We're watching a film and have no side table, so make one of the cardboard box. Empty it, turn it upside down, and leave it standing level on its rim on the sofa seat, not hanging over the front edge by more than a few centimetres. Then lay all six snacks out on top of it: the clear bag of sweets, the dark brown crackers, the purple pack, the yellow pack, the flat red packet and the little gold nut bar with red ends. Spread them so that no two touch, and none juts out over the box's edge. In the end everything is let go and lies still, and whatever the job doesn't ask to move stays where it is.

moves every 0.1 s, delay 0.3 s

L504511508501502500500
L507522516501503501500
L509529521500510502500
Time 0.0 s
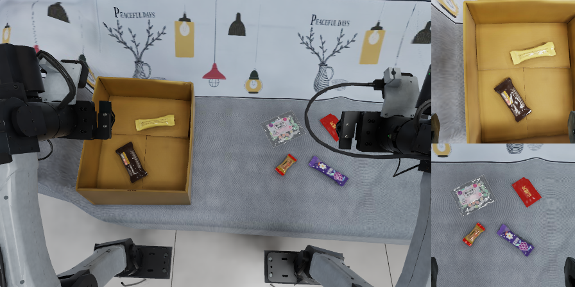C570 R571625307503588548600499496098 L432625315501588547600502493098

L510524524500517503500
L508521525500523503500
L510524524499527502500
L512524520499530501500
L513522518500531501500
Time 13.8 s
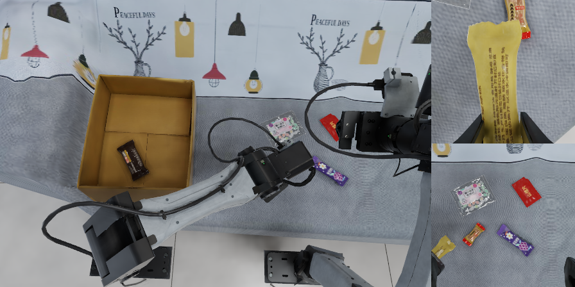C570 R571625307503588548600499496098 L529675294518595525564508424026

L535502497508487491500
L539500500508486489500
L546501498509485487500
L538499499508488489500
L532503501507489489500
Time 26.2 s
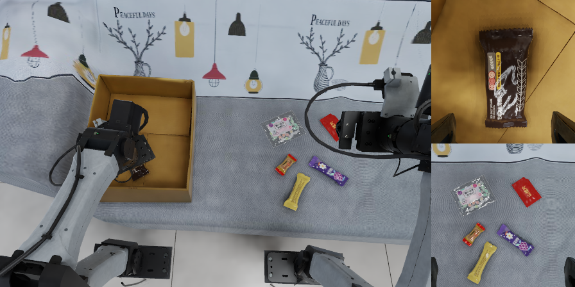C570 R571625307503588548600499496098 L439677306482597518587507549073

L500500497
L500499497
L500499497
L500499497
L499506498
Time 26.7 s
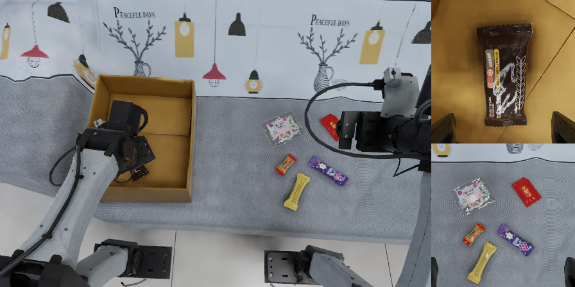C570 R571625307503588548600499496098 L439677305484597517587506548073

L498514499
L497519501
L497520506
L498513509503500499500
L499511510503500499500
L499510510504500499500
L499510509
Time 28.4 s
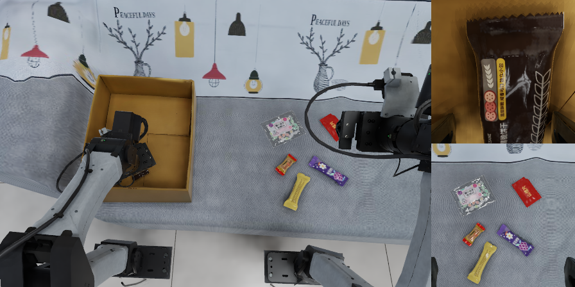C570 R571625307503588548600499496098 L437690305484598515587507548073

L500503505501500500492
L499503504501500501492
L499502503501500501492
L498502502500500502492
L497502502500500502492
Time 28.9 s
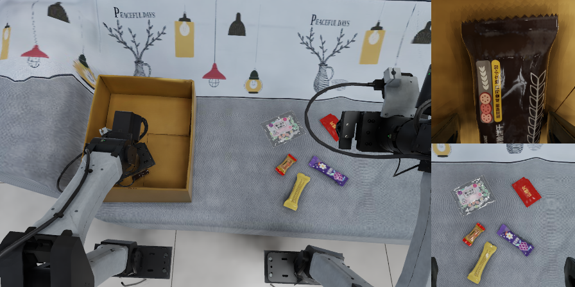C570 R571625307503588548600499496098 L438690306485598516588505548065

L497502502500500502492
L497502501500500502492
L497502501500499502492
L496502500500499502492
L497502500500499502492
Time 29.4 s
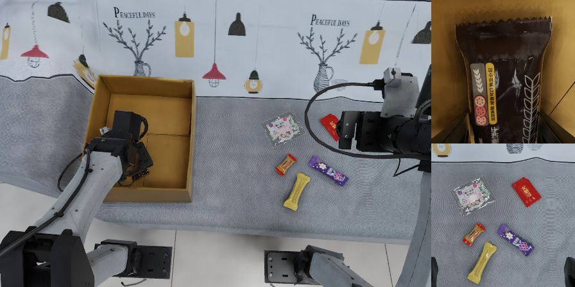C570 R571625307503588548600499496098 L438690306486598517588504548050

L497502500500499502492
L497502500499499502492
L497502500499499502492
L497502500500499502492
L497502500500499502495
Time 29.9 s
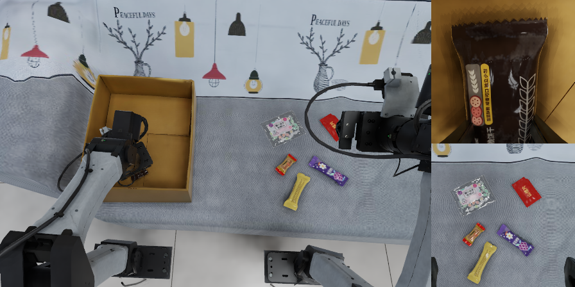C570 R571625307503588548600499496098 L438690306486598517588504548038

L497502500499499502506
L497502500
L497502500
L497502500
L497502500
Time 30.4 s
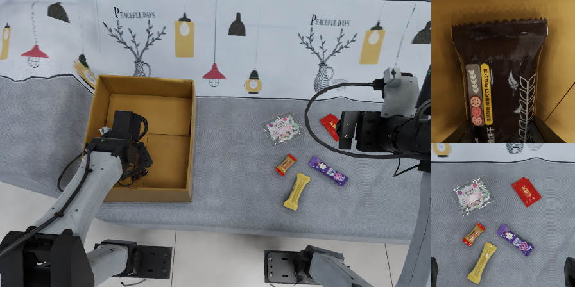C570 R571625307503588548600499496098 L438690306486598517588504548037

L497502500
L497502500
L497502500
L497502500
L498486500
L500470499
L509449498501500501500
L517433496502501500500
L527426488502504500500
L532427481500505500500
L538436473497508500500
L541443470495510500500
L540458470495510501500
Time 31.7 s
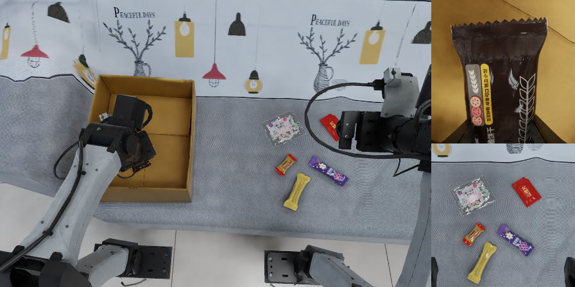C570 R571625307503588548600499496098 L445672309488597521590502543037

L537472473494509502500
L535484476493508503500
L522489483494504503500
L524489486497504501500
L528489486499505501500
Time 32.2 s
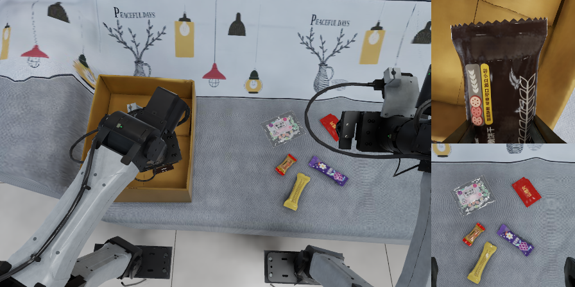C570 R571625307503588548600499496098 L464656302493598520597502524037

L537490485499508500500
L528491488499505500500
L527494490500503499500
L530495490500503499500
L539496489501505498500
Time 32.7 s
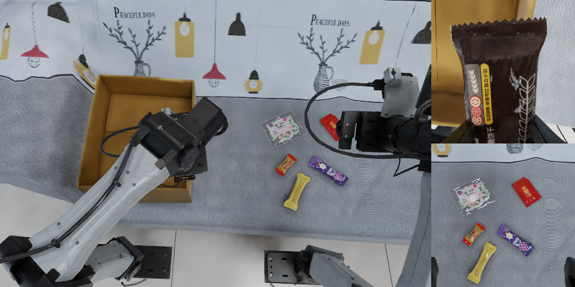C570 R571625307503588548600499496098 L480655297494599516600504509037

L531495492501503498500
L532497495502502496500
L536499498504501494500
L545502499504502492500
L539499499504501492500
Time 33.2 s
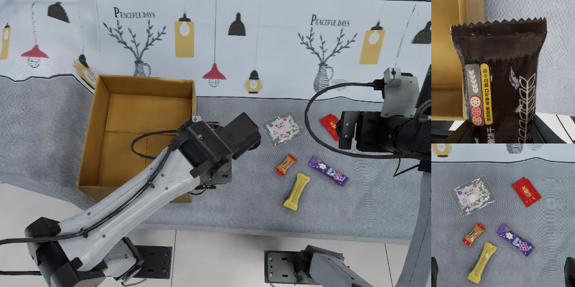C570 R571625307503588548600499496098 L490658293494599515600506501037

L539502500504500492500
L540506497503500492500
L546511494502501493500
L538507496502500494500
L536509496502499494500
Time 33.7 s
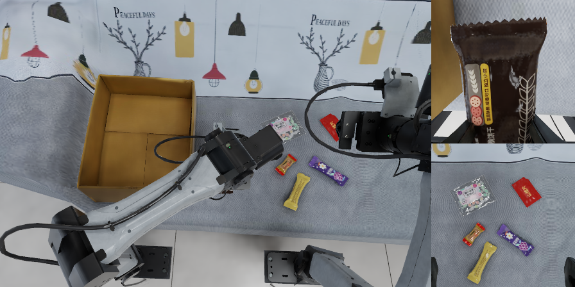C570 R571625307503588548600499496098 L502663290496599515600505496037

L536511494502498494500
L541517491501499495500
L534512493501499495500
L535513495501498495500
L537513495501498494500
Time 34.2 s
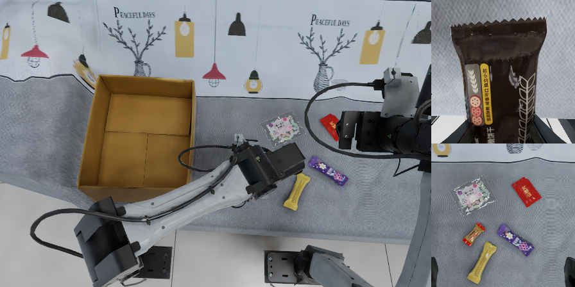C570 R571625307503588548600499496098 L512671287496599515600505493037

L541519492501498495500
L535514492501499495500
L530514495501498494500
L525512498501497494500
L524514499501497494500
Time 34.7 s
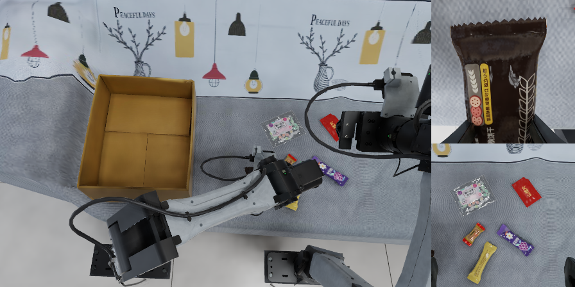C570 R571625307503588548600499496098 L522682284495599514599506492037

L521516497500497495500
L519513496500498496500
L516511496500498496500
L513508495500498497500
L510507496500498497500
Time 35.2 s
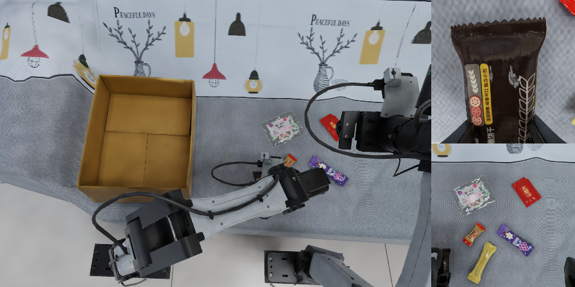C570 R571625307503588548600499496098 L528689283497599515600504493037

L507507497
L504509498
L502511497
L502512498
L502508498
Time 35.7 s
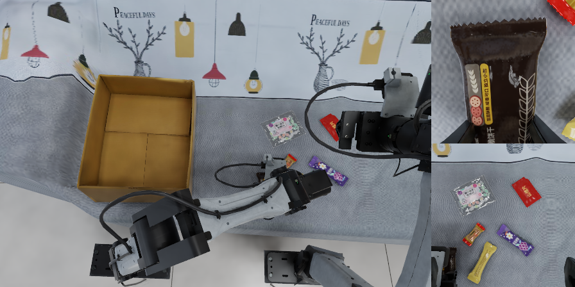C570 R571625307503588548600499496098 L531692284500599516600501494037

L503505498
L503503497
L502503496
L502503496
L501503497
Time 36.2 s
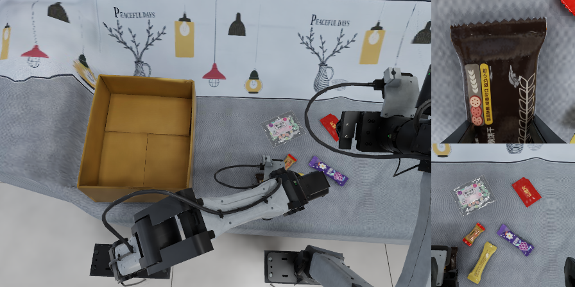C570 R571625307503588548600499496098 L531695284499599516600502494037

L501502497
L501503497
L501503496
L501502496
L501502496
L501502496
L501502496
L502502497
L501502498
L501502498
L501502498
L501502498
L501502498
L501502498
L500502498
L501501498
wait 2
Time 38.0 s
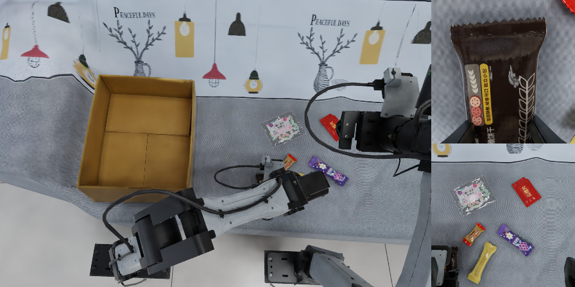C570 R571625307503588548600499496098 L531695283499599515600502495037

hold
L501503499
L501507499
L501506499500500500524
L500505499500500500524
L500502499500500500514
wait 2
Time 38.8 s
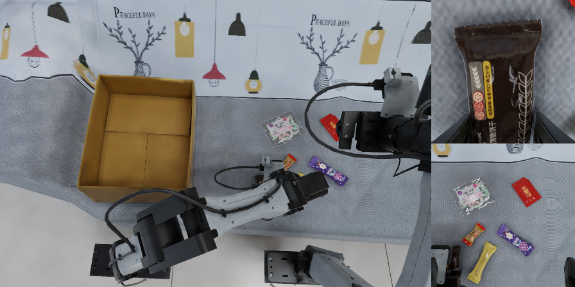C570 R571625307503588548600499496098 L531697283499599515600501495053

hold
L499485496
L499470494
L499470495
L496456496500503500500
L491446496499506499500
L488438496498508499500
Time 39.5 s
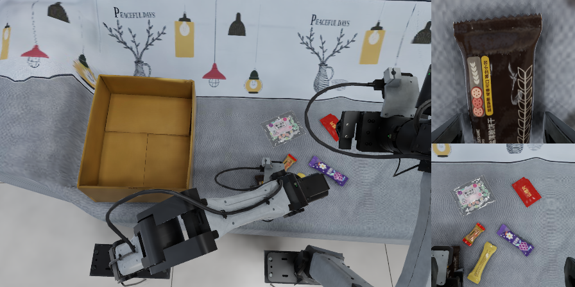C570 R571625307503588548600499496098 L531696282499599515600502495061

L477440500497508499495
L465450504496508501495
L452460507495507504494
L445469509494506505492
L442475506493507506492
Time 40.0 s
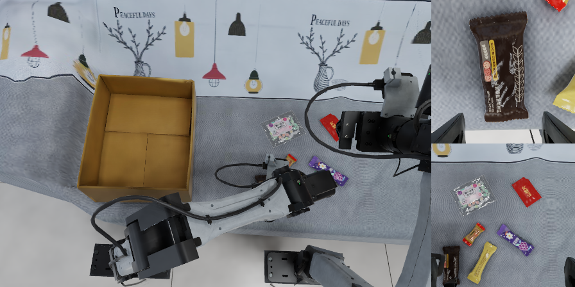C570 R571625307503588548600499496098 L529682281501599513599501490056

L444476504493508505492
L459479500495507503492
L461477500495507501492
L459476501495507501492
L451474504494506500492
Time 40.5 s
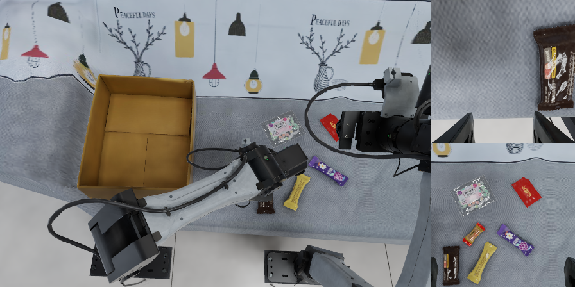C570 R571625307503588548600499496098 L513676287497600507599504488044

L460476502496505500492
L460476500495506500492
L459477499494506500492
L452476500493506499492
L460479498495505500492
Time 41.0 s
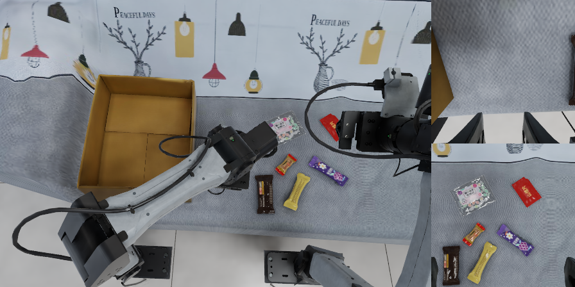C570 R571625307503588548600499496098 L500671291498600503599503486028

L462477496496505499492
L462476496495505498492
L455473500495504496493
L463476498496503497494
L467473497498504496495
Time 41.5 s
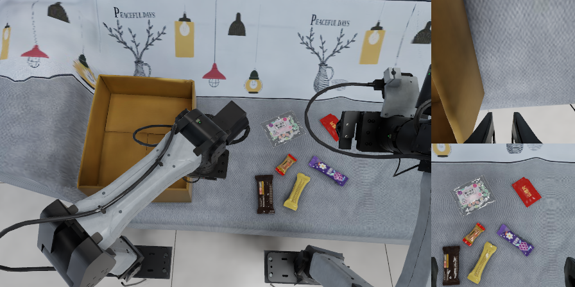C570 R571625307503588548600499496098 L488666296499600498599500485013

L468471498499505494495
L463466504500503493500
L471468502502502494500
L473468500504503493500
L470469499506503492500
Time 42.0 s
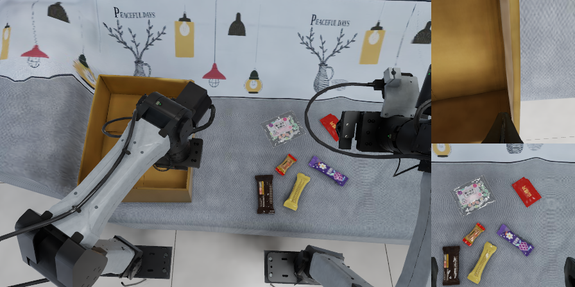C570 R571625307503588548600499496098 L474662299502600494599497489000

L462466504507501491500
L472470501507502493500
L475472501508504494500
L474474502509504494500
L467472506511502494500
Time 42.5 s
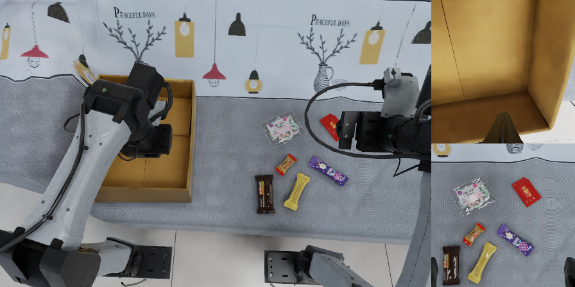C570 R571625307503588548600499496098 L459655306510600500599490496000

L462475508509501495500
L463479509507502495500
L463484510504503495500
L477489505502504496500
R493505502501499500500 L478494506502505496500
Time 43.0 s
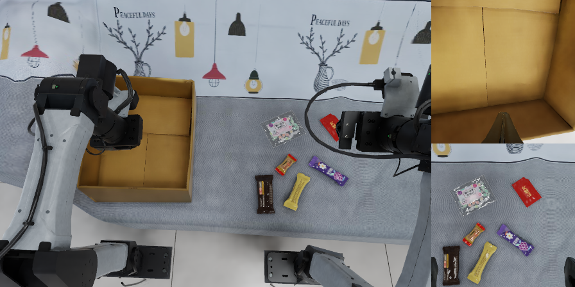C570 R571625307503588548600499496098 L447652309514599506599487499000

R486510505502498500500 L475494507504504496500
R481514507503497500500 L467494511505503496500
R486507507505498499500 L475492510505503497500
R489504507506496500500 L476492512506505498500
R488504507505492500500 L473491514507505497500
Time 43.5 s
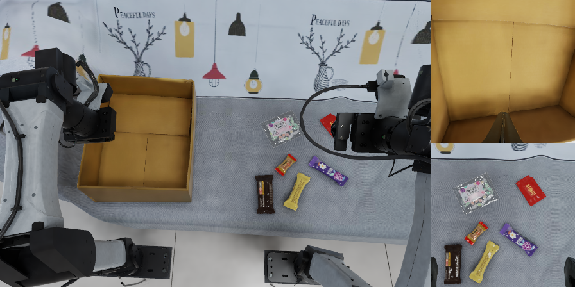C570 R569628307501588547600500498098 L433653314517598508599483502000

R484507507504487501500 L464492516508504497500
R485505506504488501500 L472493512506503498500
R482506506504486502500 L476499511505505497500
R479508506504484503500 L476504513505507496500
R475511506504481504500 L472509516505507495500
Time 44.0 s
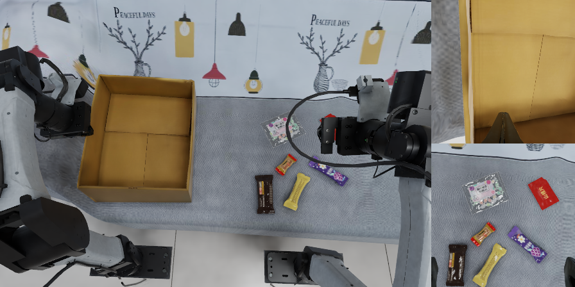C570 R564633309497588547600501505098 L419655318519598509598481504000

R471515507504478506500 L478516512503506495500
R468517508505474507500 L490518510503507496500
R465519509506472507500 L500515508504506497500
R464519510507471508500 L504516505503505498500
R463521510507470509500 L509512504503504498500
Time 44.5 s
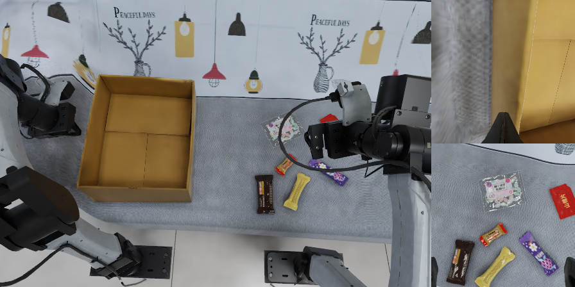C570 R558639310485588545597505523098 L409662321524597506597476503000

R464522511507470510500 L512506505504504499500
R464525511507470511500 L518501506505503499500
R463526511507471512500 L522497506506502500500
R463524509509471513500 L524494504506500500500
R463522508510471513500 L526490503506499500500
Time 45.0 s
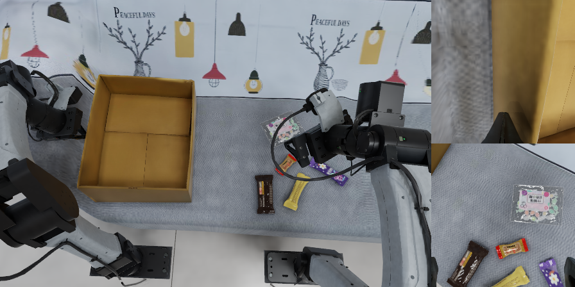C570 R547648312464584540585511552098 L411670321525597504597475499000

R463518507511472514495 L527488502506499499500
R463516506512472515495 L527489501505498498500
R463515504513473515500 L526490500505498498500
R463515503514474516500 L527490500504498498500
R463515503514474517500 L527490501505499498500
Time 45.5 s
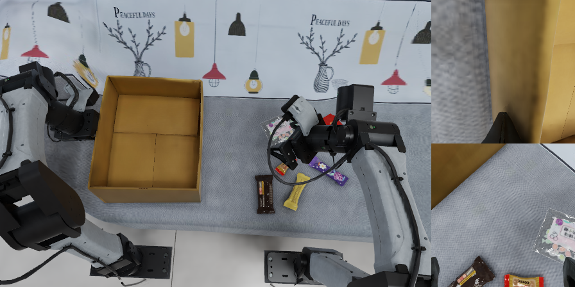C570 R536659316444577531563516576095 L419673322524597503597476497000

R463514503514475517500 L527490501505500497500
R463515503514475518500 L519489501505500497500
R463516502514476518500 L512487502505499497500
R463518502514476519500 L503485502507498493500
R462519501514477519500 L498485502508497489500
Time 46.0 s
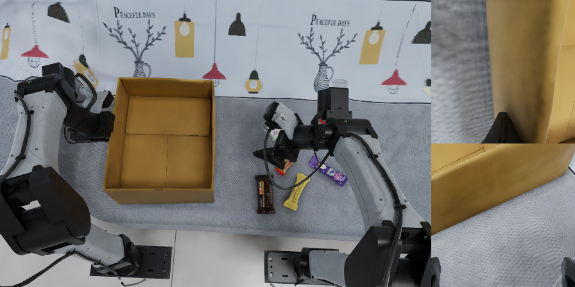C570 R524667318426564521537512592094 L428675321524597502597476498000

R463519501512481517500 L496484502509498486500
R467517500509486515500 L494485501509498486500
R472513500507490512500 L496486501509501487500
R477511500505492511500 L500488501508502488500
R483507499502494509500 L502489500506503491500
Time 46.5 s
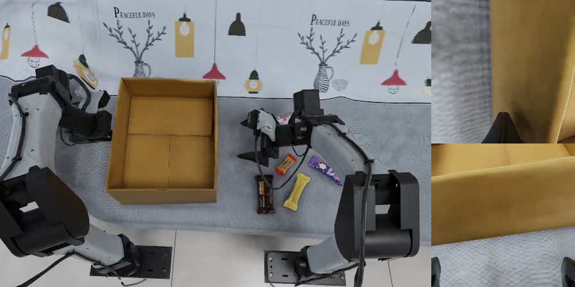C570 R512677321414550509511502599094 L427674321531595506595469502000

R489504496500496507500 L500490500507502489500
R493501493498497506500 L497490500508501487500
R494500492497497506500 L495491499508500486500
R494500490496497505500 L497491499508500487500
R494501490495498505500 L500491499508501487500
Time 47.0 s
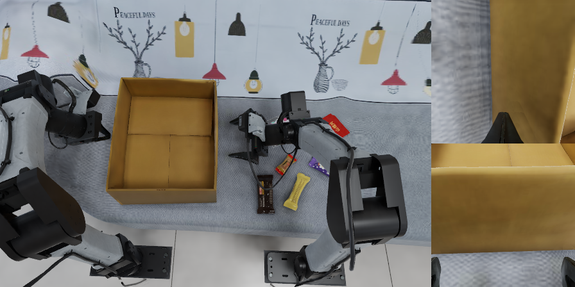C570 R506680323411545507505494600094 L424672322540591514591460501000

R494501490495498505500 L500491499508501488500
R494501490495498505500 L499492498508501487500
R494500490495497505500 L501493497507501489500
R494500490495497505500 L504493497505502492500
R494500490495497505500 L507492497504502494500
